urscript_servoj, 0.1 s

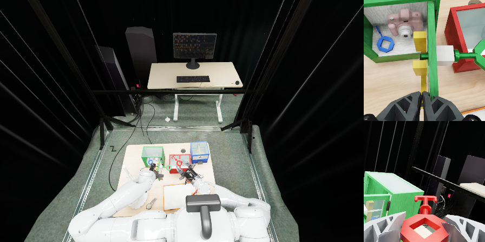R joints -74 -55 24 -110 16 0 -27, 405 86 238, 77 64 -2, 63 -74 25, 42. L joints 84 -6 -59 -132 -105 32 45, 361 262 189, 50 -6 -86, -16 -99 -2, 0. Camera -57 72 1274, 64 -1 -77, -3 -100 -1
servoj([-1.2905, -0.9638, 0.4180, -1.9242, 0.2824, 0.0072, -0.4654]) # right
rq_move(119) # right
servoj([1.4614, -0.0985, -1.0221, -2.3026, -1.8353, 0.5607, 0.7927]) # left
rq_move(255) # left

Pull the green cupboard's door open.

rq_move(255) # right
servoj([1.4457, -0.2015, -1.0074, -2.3424, -1.8561, 0.5690, 0.9206]) # left
rq_move(253) # left
